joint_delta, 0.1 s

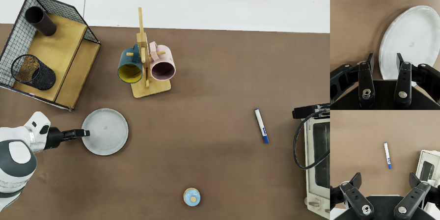R joints 6 -2 -4 -100 2 100 -2, 556 -364 304, 2 3 -100, 8 -100 -3, 88. L joints -13 4 16 -140 -50 135 32, 492 338 24, 11 -51 -85, 18 -83 53, 42. Camera 483 30 864, 13 -1 -99, 2 -100 1

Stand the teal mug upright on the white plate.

L498433511486577490430502
